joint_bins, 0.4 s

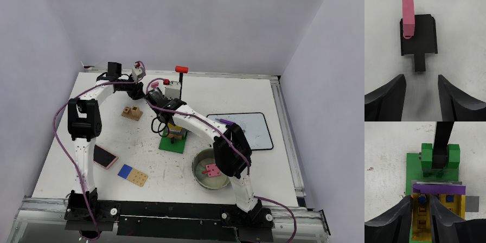R joints 47 120 103 -41 39 45, 401 8 134, 74 -10 -66, -14 -99 -1, 18. L joints -3 142 116 -27 43 40, 582 174 52, 42 -71 -56, -86 -52 1, 40. Camera -152 -48 935, 54 1 -84, 3 -100 1

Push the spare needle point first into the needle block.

128 128 141 115 128 128 51 128 128 128 128 128 128 111
